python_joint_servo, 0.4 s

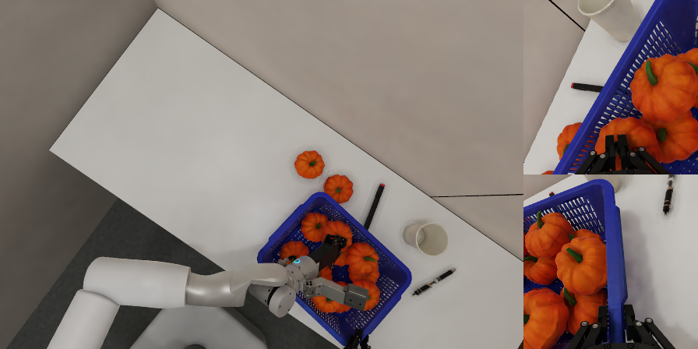R joints -4 23 -1 -122 65 45 -32, 463 -223 92, 78 19 -59, -6 -92 -38, 17. L joints -72 20 80 -77 -43 44 5, 617 -34 119, 70 -34 -63, -70 -51 -50, 5. Camera 566 191 1012, 6 5 -100, 63 -78 0
right.servo_j([-0.074, 0.398, -0.026, -2.127, 1.133, 0.785, -0.566])
right.gripper.move(0.017)
left.servo_j([-1.258, 0.342, 1.395, -1.339, -0.743, 0.776, 0.095])
left.gripper.move(0.005)

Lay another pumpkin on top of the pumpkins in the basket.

right.gripper.move(0.000)
left.servo_j([-1.251, 0.338, 1.397, -1.336, -0.741, 0.770, 0.101])
left.gripper.move(0.024)
